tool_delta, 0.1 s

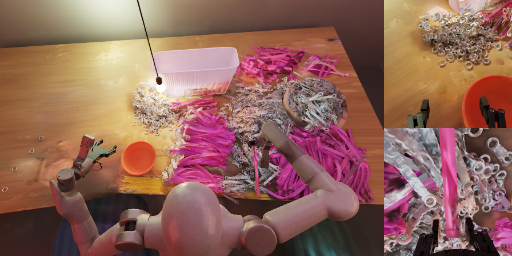R 344 1095 355, 0 100 7, -100 0 -3, 37. L -425 968 320, 29 57 77, 93 4 -37, 70. Camera 1198, -1 92 39, 100 1 0

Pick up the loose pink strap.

R500499503500500500499
